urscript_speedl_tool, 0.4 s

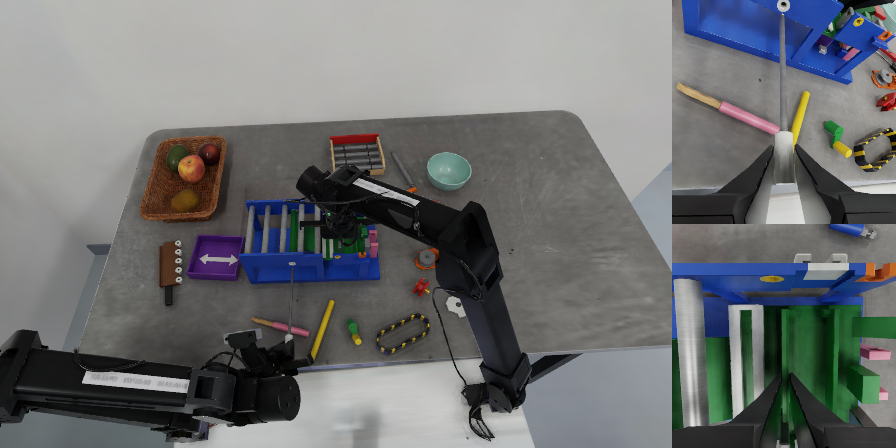R -2 770 498, 0 97 25, 100 -1 3, 5. L -108 765 236, 27 64 71, 91 -42 3, 14. Camera 865, -1 82 57, 100 1 0

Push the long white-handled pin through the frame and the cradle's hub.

speedl(in_tool([0.000, 0.000, 0.000, 0.01, 0.00, 0.00]), a=5) # right
rq_move(255) # right
speedl(in_tool([0.013, 0.006, 0.008, -0.01, 0.05, -0.01]), a=5) # left
rq_move(255) # left
